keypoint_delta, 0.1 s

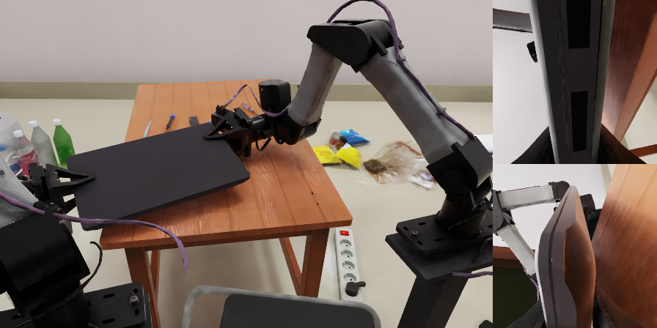R -75 404 723, -87 4 -49, -3 99 14, 24. L -294 417 576, 85 11 52, -17 98 7, 26. Camera 465, 1 54 84, 100 -1 0

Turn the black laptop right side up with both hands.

R498493502500524502501476496 L502494495512471487501522492
